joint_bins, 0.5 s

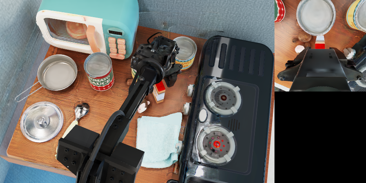R joints -8 31 -12 4 69 -45, 411 -51 67, -1 1 -100, 57 -82 -1, 36. Camera 83 -87 773, 39 10 -92, 25 -97 0

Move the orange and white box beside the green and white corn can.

128 117 113 127 153 129 186
